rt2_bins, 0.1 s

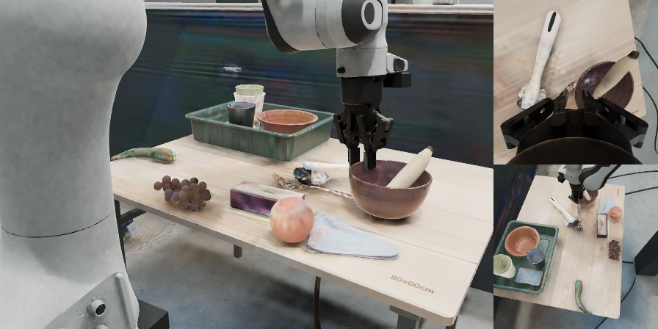R 530 -171 80, -8 -12 -99, -51 -85 14, 32. Camera -266 -377 363, 81 47 -35, 50 -87 0

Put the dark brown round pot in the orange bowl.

0 128 128 128 128 128 128 161
